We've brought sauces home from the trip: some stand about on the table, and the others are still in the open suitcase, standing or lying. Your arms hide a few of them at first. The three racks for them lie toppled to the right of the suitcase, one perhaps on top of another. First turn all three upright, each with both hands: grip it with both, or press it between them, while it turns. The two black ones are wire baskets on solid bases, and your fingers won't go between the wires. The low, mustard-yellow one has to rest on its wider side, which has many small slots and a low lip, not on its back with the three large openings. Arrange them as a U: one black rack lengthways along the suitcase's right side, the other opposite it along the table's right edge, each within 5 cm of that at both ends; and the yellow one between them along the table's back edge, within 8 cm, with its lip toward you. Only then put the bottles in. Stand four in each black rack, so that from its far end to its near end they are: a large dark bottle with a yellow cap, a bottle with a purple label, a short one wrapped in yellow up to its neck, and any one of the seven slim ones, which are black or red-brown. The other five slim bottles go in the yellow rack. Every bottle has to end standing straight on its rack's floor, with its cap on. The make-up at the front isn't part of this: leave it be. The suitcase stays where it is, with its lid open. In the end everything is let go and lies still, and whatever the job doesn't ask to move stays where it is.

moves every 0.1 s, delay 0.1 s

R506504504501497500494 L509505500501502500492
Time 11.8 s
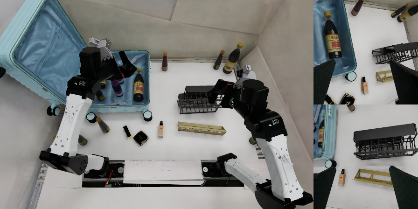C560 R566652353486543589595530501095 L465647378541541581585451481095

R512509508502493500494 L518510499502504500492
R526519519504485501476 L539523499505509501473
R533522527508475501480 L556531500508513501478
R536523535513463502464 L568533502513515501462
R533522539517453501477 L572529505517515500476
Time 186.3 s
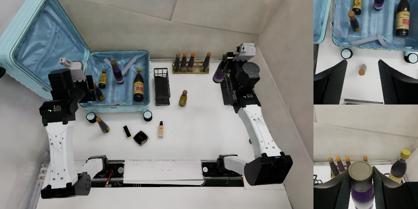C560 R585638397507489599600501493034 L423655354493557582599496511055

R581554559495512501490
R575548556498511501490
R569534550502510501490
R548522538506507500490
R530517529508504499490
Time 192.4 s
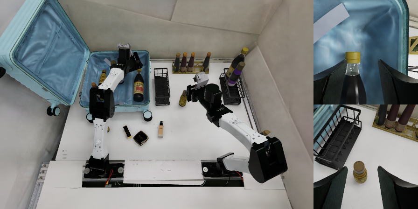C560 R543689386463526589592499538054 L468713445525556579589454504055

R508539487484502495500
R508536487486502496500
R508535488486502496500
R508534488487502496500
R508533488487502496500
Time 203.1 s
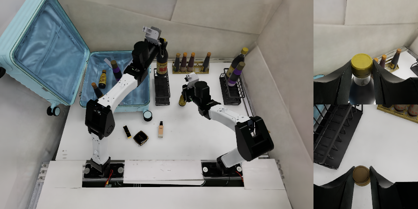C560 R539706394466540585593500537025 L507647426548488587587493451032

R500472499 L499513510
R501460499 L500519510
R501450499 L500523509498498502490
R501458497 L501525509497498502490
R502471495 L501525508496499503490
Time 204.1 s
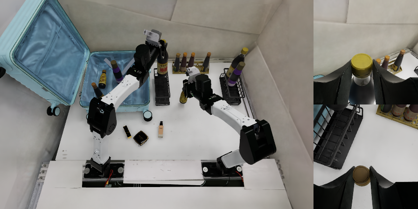C560 R539696394466543584593500537025 L508651429546487588588493453032

R500486499503500502490 L499494497
R512481502 L499494497
R522479504501501501490 L499494497
R544468508500502500490 L499493498
R561459509500503499490 L499492497
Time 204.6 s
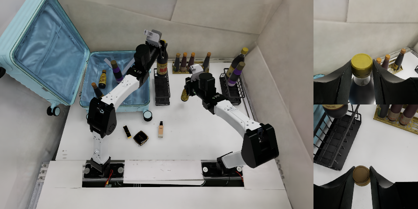C560 R543689394467540586593501536025 L507652429546488588588493453032

R569454508499502498490 L499491497
R570454506498500498490 L499490498
R567465504496498498490 L499490498
R566476503494497498490 L499490498
R568498505492496498490 L499490498
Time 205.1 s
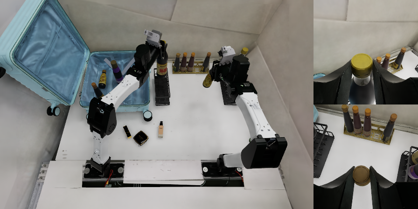C560 R574664400478534592597499524025 L507653429546489588588493453032

R571518509490496499490 L499490498
R575535511489496500490 L500491498
R577540512490497501490 L500491497
R567536512493496501490 L500491498
R556531511496495501490 L499491498
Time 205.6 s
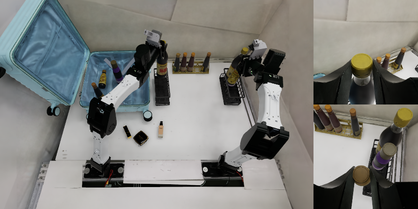C560 R609665404486539591599499516025 L507652429546488588588493453032

R531532509498493501490 L499493499
R513535506499492501490 L500496499
R499529505499492502490
R495525505499493502490 L501502501
R495521505499494502490 L501503501
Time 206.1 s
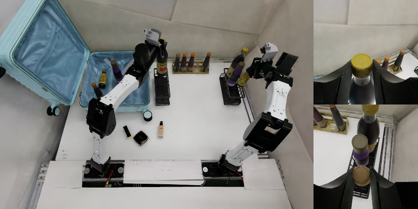C560 R622671405487540590599498515025 L507650428546486588588493453032

R496521505498494502490 L500503501
R496522504498495502490 L501503501
R496523503497495502490 L501503501
R496522503497496502490 L501503501
R497516502497497502490 L501503501
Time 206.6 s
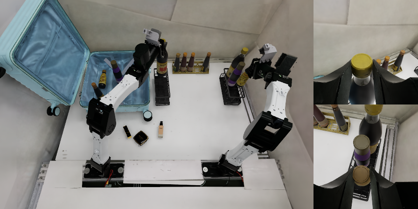C560 R621673406484540590598499518025 L507650428546486588588493453032

R498507501 L501502501
L501502501
R499496499 L501502501
R500497499 L500502501
R500497499 L501502501
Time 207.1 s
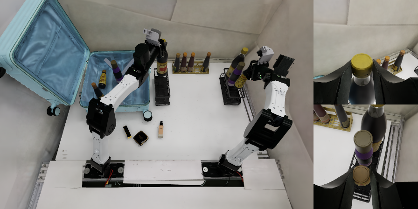C560 R621677407481542589598501521025 L507650428546486588588493453032

R500497499 L501502501
R500497499 L501502501
R500497499 L500502501
R500497499 L500502501
R500497499 L500502501
R500497499 L501502501
R500497499
R500497499 L501502501
R500497499 L500502501
R500497499 L500502501
R500498499 L500503501
R499498499 L501503501
R499507498 L500512501
R499517497 L500521502501500500490
R500528498 L499532503
R501534500 L499544503
R503531507 L499550505
R506526511503500498490 L498548507
R508523515504500498490 L497542512499500502490
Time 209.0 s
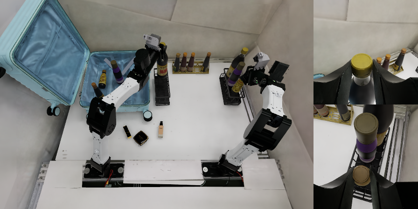C560 R620685405480543588598502521025 L507656428546484588588493453032

R510528516 L496539515
R508529513 L494539517
R505526509 L492540518
R503520505 L493535514
R502516504 L495528509
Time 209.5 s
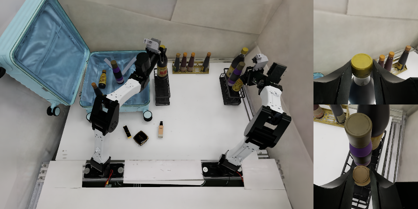C560 R622689409481540590598499521025 L507664432546483587588494453032

R502516503 L496520504
R501517503 L497515502
R501516502498500501517 L497515502
R501513502498500501517 L497517502
R501506501499501500516 L496518503
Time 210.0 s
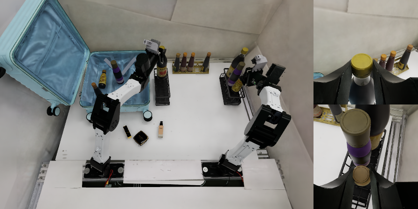C560 R622691409481540590598499521032 L507666433546483587588494452032

R500503499 L497516503498499502490
R499505498 L499511502
R500506497497501501500 L500504501
R500505497
R500504497 L501500499499500500516
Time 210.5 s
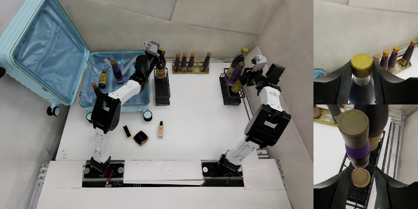C560 R623691410482539590598498521041 L505670434546485587588495453032

R500504497 L501500500499500500516
R500504498 L501500500499500500514
R501503498 L501515500493500503500
L502525501490500505500
L502528501489500505500
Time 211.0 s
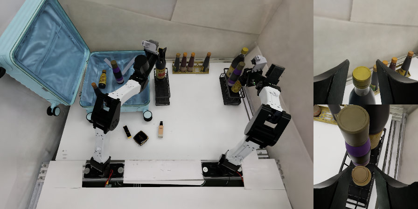C560 R623692409482541589598499520041 L505662434545474586588495452047

L502528501489500505500
R502489493 L502527501490501505500
R503479486 L502525501490501505500
R505463475 L498514492492501504500
R507444466 L493502485493500503500
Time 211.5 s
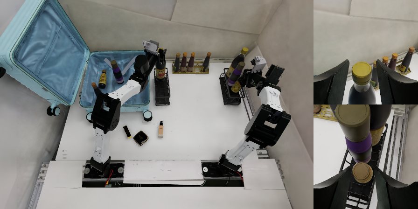C560 R623694407482544588598502519041 L505666434546480587588495453047

R507440459504503498500 L486486473495500502500
R503447456505507498500 L481472465497500501500
R498471441501517500500 L475481470496498501500
R498494427497527502500 L470497480494496502500
R503508415493536505506 L453524493488492504500
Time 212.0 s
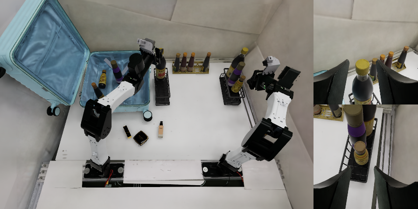C560 R626681391492543590600500509041 L500654423546481587588495453047

R509506413494542504506 L436547502482488506500
R513504413494544504508 L421554504479485506508
R513507411493546504500 L415548501479483505508
R513512410492546506506 L415540498480483504510
R512516408492546506500 L416537496480483503505
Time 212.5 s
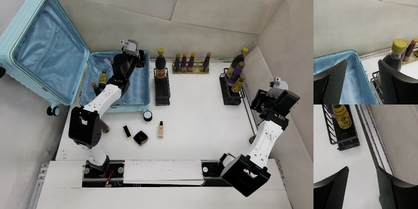C560 R628682357533550580592501462051 L474662422532496595595494468055

R510526413492543507505 L419543496480484503507
R507535418492540507500 L422553495479485503500
R504538437493531506500 L435567495480487503500
R502534454495523505500 L446576495482490502500
R502521476497514503500 L464571496486493501500
